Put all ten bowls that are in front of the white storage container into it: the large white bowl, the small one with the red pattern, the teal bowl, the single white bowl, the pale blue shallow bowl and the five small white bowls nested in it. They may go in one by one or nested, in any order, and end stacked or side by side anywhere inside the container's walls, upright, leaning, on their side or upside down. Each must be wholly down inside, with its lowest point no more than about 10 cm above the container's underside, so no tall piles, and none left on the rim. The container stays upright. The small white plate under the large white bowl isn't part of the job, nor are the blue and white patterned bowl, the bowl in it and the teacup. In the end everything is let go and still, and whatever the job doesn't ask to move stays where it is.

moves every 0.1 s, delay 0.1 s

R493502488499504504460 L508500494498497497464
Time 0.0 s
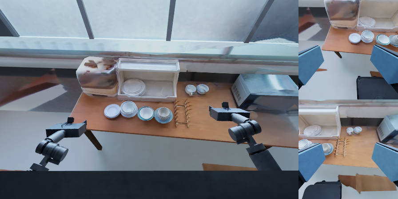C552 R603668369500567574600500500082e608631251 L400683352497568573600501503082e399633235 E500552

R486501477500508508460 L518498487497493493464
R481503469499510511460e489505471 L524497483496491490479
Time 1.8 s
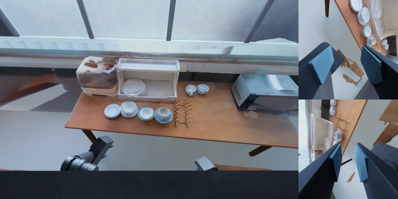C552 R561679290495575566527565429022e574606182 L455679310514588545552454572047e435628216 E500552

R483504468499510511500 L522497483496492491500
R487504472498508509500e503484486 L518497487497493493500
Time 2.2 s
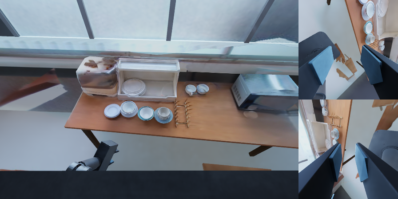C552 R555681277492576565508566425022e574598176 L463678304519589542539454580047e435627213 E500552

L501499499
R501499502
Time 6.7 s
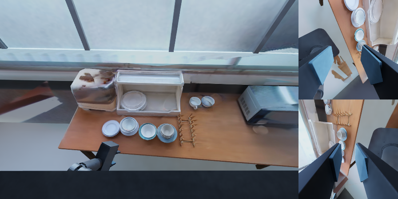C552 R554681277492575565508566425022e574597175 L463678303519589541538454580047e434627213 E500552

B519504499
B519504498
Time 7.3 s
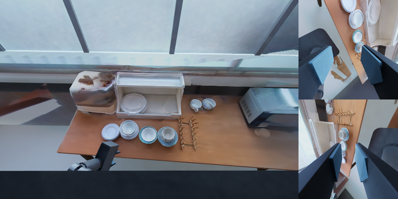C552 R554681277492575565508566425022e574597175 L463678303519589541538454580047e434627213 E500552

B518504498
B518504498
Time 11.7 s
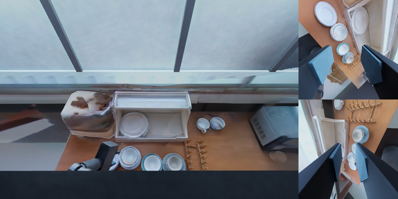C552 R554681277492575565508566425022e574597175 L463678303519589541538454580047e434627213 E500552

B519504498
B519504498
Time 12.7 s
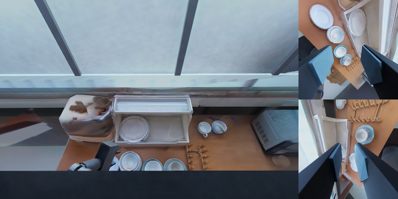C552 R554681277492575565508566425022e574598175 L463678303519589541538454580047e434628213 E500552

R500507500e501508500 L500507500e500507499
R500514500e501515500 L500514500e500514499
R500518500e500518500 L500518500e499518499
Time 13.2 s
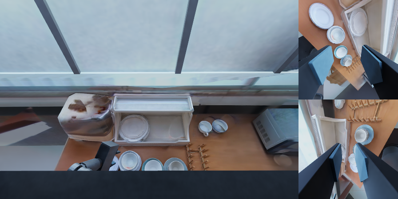C552 R554681277492575565508566425022e574598175 L463678303519589541538454581047e434627213 E500552

R500517500e500518500 L500518500e500518499
R500518500e500518500 L500518499e500518499
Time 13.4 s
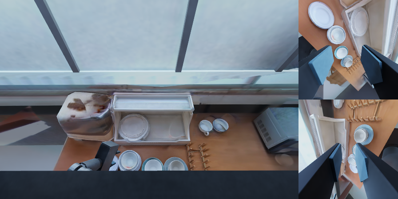C552 R554681277492575565508566425022e574598175 L463678303519589541538454581047e434627213 E500552

R500518500e500518500 L500518500e500518499
R500518500e500518500 L500518500e500518500
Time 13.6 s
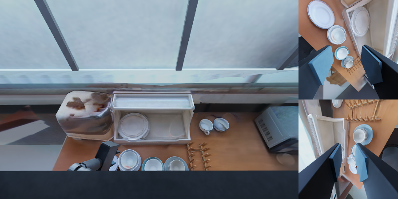C552 R554681277492575565508566425022e574597175 L463678303519589542538454581047e434627213 E500552

R500518500e500518500 L500517500e499518500
R500518500e500518500 L500518500e500518499
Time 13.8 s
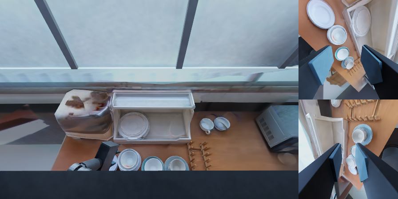C552 R554681277492575565508566425022e574598175 L463678303519589541538454581047e434627213 E500552

R500518500e500518500 L500518500e500518499
R500518500e500518500 L500518500e500518499
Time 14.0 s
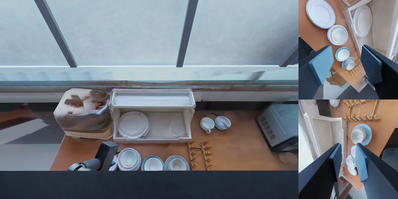C552 R554681277492575565508566425022e574597175 L463678303519589541537454581047e434627213 E500552

R500518500e500518500 L500518500e500518500
R500518500e500518500 L500518500e500518500
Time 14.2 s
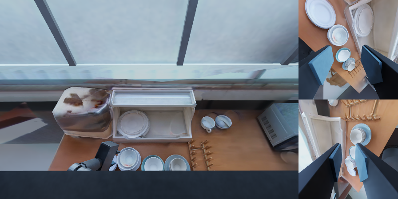C552 R554681277492575565508566425022e574598175 L463678303519589541537454581047e434627213 E500552

R500518500e500518500 L500518500e500518499
R499517500e500518500 L500518500e500518500
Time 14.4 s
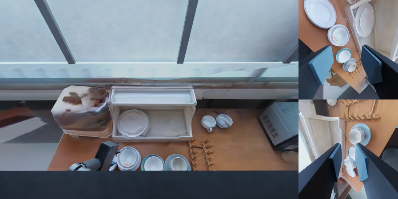C552 R554681277492575565508566425022e574598175 L463678303519589541537454581047e434627213 E500552

R500517500e500518500 L500518500e499518500
R500518500e500518500 L500518500e499518499
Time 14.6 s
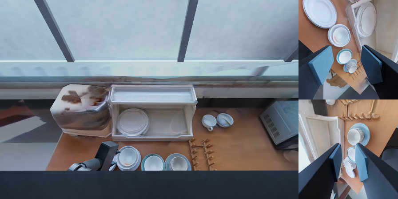C552 R554681277492575565508566425022e574597175 L463678303519589541537454581047e434627213 E500552

R500518500e500518500 L500518500e500518499
R500518500e500518500 L500518500e500518499
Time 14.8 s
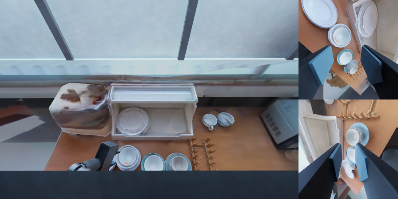C552 R554681277492575565508566425022e574598175 L463678303519589541537454581047e434627213 E500552

R500518500e500518500 L500518500e500518499
R500518500e500518500 L501518500e500518499
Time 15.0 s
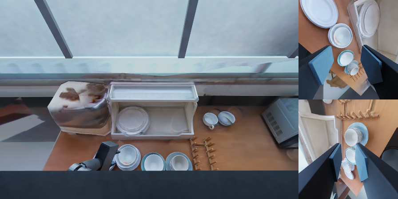C552 R554681277492575565508566425022e574598175 L463678303519589541537454581047e434627213 E500552

R500518500e500518500 L500518500e500518499
R500518500e500518500 L500518500e500518499
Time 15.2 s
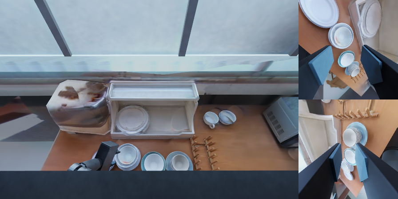C552 R554681277492575565508566425022e574598175 L463678303519589541537454581047e434627213 E500552

R500518500e500518500 L500518500e499518499
R500518500e500518500 L500518500e499518499
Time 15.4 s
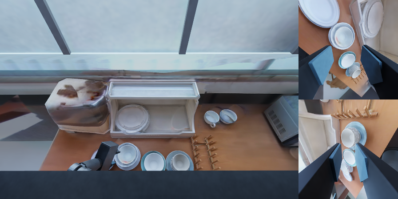C552 R554681277492575566508566425022e574598175 L463678303519589542537454581047e434627213 E500552

R500518500e500518500 L500517500e500518499
R500518500e500518500 L500518500e500518499
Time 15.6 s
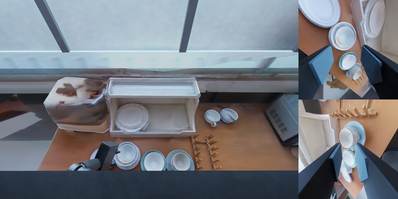C552 R554681277492575566508566425022e574598175 L463678303519589542537454581047e434627213 E500552

R500518500e500518500 L500518500e500518499
R500517500e500518500 L500518500e500518499
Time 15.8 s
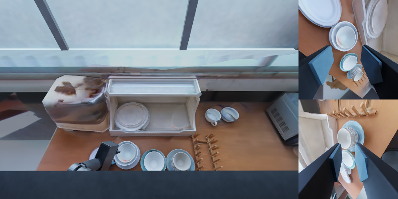C552 R554681277492575566508566425022e574598175 L463678303519589542537454581047e434627213 E500552

R500517500e500518500 L500518500e499518499
R500518500e500518500 L500518500e499518499
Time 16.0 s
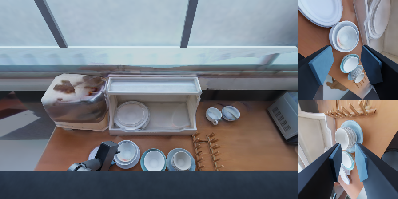C552 R554681277492575566508566425022e574598175 L463678303519589542537454581047e434627213 E500552

R500518500e500518500 L500518500e500518499
R500518500e500518500 L500518500e500518499
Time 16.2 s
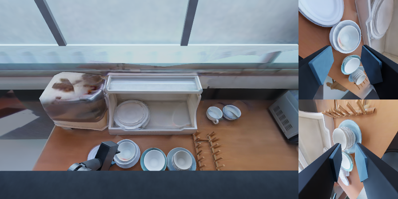C552 R554681277492575566508566425022e574598175 L463678303519589542537454581047e434627213 E500552

R500518500e500518500 L500518500e500518499
R501518500e500518500 L500518500e500518499
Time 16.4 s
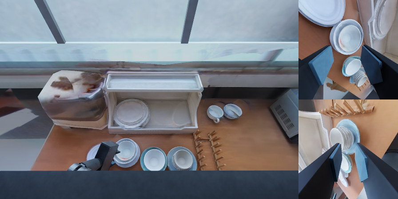C552 R554681277492575566508566425022e574598175 L463678303519589542537454581047e434627213 E500552

R500518500e500518500 L500518500e500518499
R500518500e500518500 L500518500e499518499
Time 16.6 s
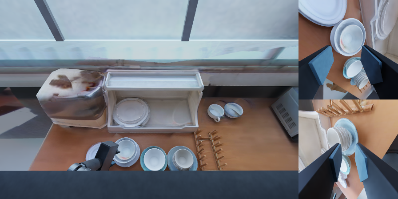C552 R554681277492575566508566425022e574598175 L462678303519589542537454581047e434627213 E500552

R500518500e500518500 L500518500e499518499
R500518500e500518500 L500517500e500518499
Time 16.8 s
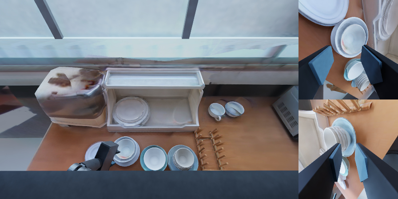C552 R554681277492575566508566425022e574598175 L463678303519589542537454581047e434627213 E500552

R500512500e500512500 L500512500e500512499
R500506500e500506500 L501506500e500506499
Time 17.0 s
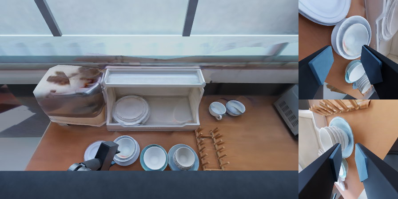C552 R554681277492575565508566425022e574597175 L463678303519589542537454581047e434627213 E500552

R500503500e499504500 L500503500e500504499
R500503500e499504499 L500503499e500505499
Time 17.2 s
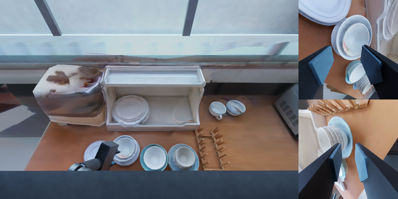C552 R554682277492575566508566425022e574598175 L463679303520589542537454581047e434628213 E500552

R500503500e499504499 L500503499e501506499
R500503500e500504500 L500504500e500505500
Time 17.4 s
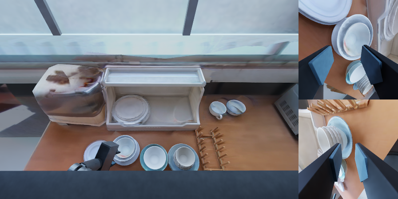C552 R554681277492575566508566425022e575597175 L463678303519589541537454581047e434627213 E500552

R500502500e500503500 L500503500e500504500
R500503500e500504500 L500503500e501504500
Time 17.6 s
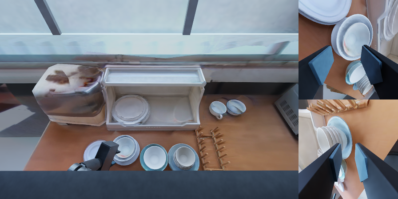C552 R554682277492575566508566425022e575598175 L463678303520589542537454580047e434627213 E500552

R500503500e499504499 L500503500e501505500
R500503500e499505499 L500503500e501506500
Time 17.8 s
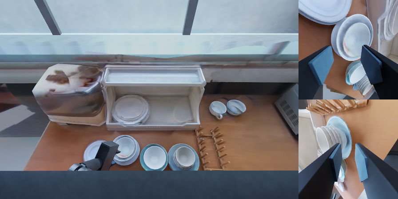C552 R554682277492575566509566425022e575598175 L463679303519589541537454581047e434627213 E500552

R500504500e500505500 L500503500e500505500
R500503500e500504500 L500503500e500504499
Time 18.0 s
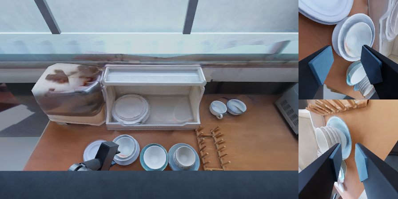C552 R554682277492575566508566425022e575598175 L463678303519589541537454581047e434627213 E500552

R500503500e499504500 L500503500e501504500
R500503500e499504499 L500503500e501505500
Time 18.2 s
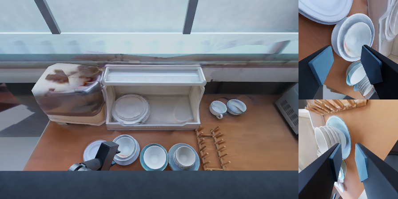C552 R554682277492575566508566425022e575598175 L463679303520589542537454581047e434628213 E500552

R500503500e499505499 L500503500e501506500
R500503500e499504500 L500503500e500505499
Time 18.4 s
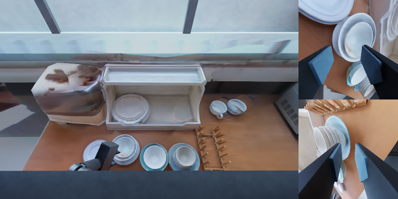C552 R554682277492575566508566425022e575598175 L463679303519589541537454581047e434627213 E500552

Re500502500 Le500503499
Re500502500 Le501503499
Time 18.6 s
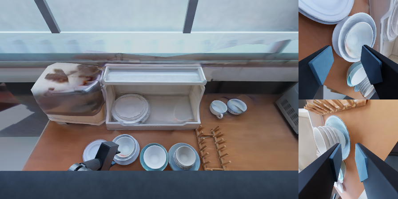C552 R554682277492575566508566425022e575598175 L463678303519589541537454581047e434627213 E500552

Re499502500 Le501502500
Re499502500 Le501503500
Re499502500 Le501503500
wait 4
R498507505 L500507499
R497514509 L499514499
R497519513e516526516 L499518501e475509505
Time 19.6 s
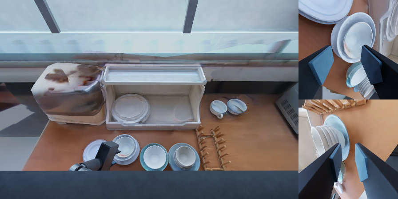C552 R554685278493575565508566425022e576601177 L463681303520589542537454580047e432628213 E500552

R496521516e521531520 L500520503501500501500e470511510
R495521518500498500500 L501520506
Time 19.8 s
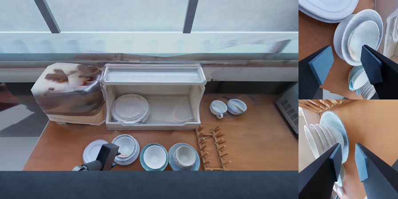C552 R553689282493575565508566425022e578606181 L463685304519589542537454581047e427630214 E500552

R497522519 L502520506
R498518517 L502516506e482507515
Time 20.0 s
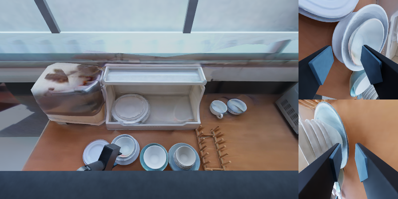C552 R552694286492576565509565425022e579611186 L463690305519588542537453580047e424631216 E500552

R499515514e517520520 L501514505e478508517
R499511510e522518517 L500511505
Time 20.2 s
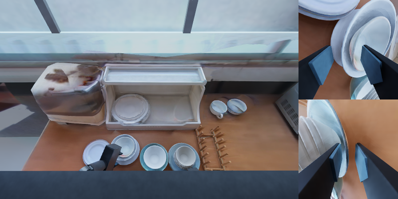C552 R551697289492576565508565425022e582615190 L464693306519589542537454580047e421632219 E500552

R498507508 L500508502
R500504504 L500504500e491503506
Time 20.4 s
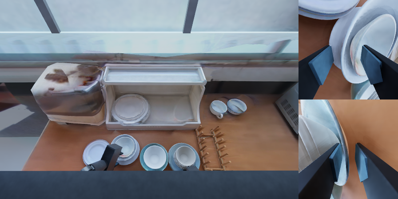C552 R551699290492576565509565425022e585617192 L464694306519588542538453580047e419633220 E500552

Re505503503 Le491503506
Re505503502
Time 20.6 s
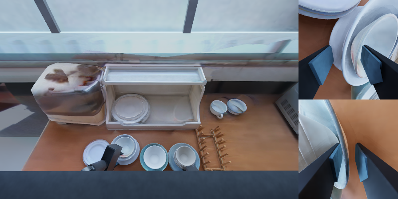C552 R551699290492576565509565425022e585618193 L464694307519588543537453580047e417633221 E500552

hold
hold
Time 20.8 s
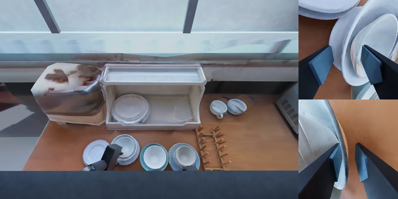C552 R551699290492576565509565425022e586618193 L464694307519588543537453580047e417633221 E500552

hold
R500501500500500500478 L500501500500500500460
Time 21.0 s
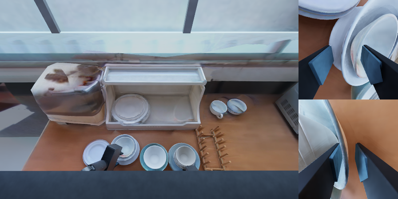C552 R551699290492576565509565425022e586618193 L464694307519588543537453580047e417633221 E500552

R500501500500500500478 L500501500500500500460
R500500501500500500492 L500501500500500500469
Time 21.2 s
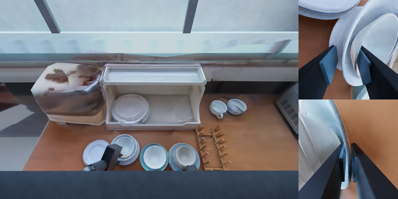C552 R551699291492575565509566425007e586618193 L464695307519588543537453580012e417633221 E500552

R500501499500500500493 L500501500500500500488
R500501500500500500493 L500500500500500500491
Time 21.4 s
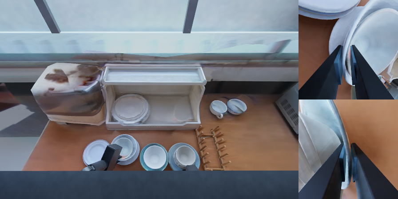C552 R551699291492575565509566425007e586619193 L464695306519589543537453580010e417633222 E500552

R500501500500500500493 L500500500500500500491
L500501500500500500491
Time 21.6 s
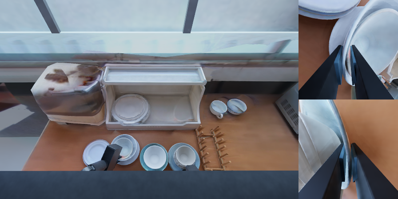C552 R551699291492575565509566425007e586618193 L464695306519589543537453580010e417633222 E500552

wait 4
R504496500 L500495501
R507492500 L500490502
R505485502 L501485503e493503510
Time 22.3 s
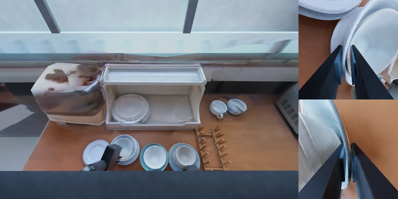C552 R552698291492576565509565425007e587618192 L463694306518589541538455581010e417633222 E500552

R502478505e514503501 L501481504e492503513
R499470508e515505504 L501475506
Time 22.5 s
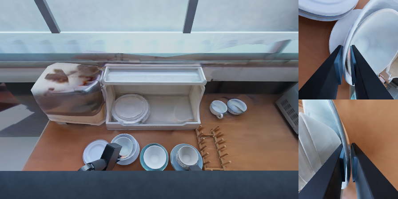C552 R554694290493577564508564423007e589618192 L463689307518589541538455581010e416634224 E500552

R497464511 L501470507
R496466524 L502467515
